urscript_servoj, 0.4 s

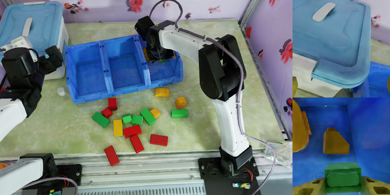R joints 31 127 104 -50 26 20, 461 -112 68, 45 -23 -86, 6 -96 29, 31. L joints -2 63 34 9 -14 -19, 368 334 198, 92 22 -33, 30 -93 22, 93. Camera -106 -15 707, 50 -2 -87, -5 -100 0
servoj([0.5470, 2.2097, 1.8165, -0.8749, 0.4550, 0.3530]) # right
rq_move(170) # right
servoj([-0.0318, 1.0945, 0.5891, 0.1641, -0.2504, -0.3324]) # left
rq_move(0) # left

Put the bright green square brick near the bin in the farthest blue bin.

servoj([0.5398, 2.2392, 1.7594, -0.7755, 0.4362, 0.3505]) # right
rq_move(255) # right
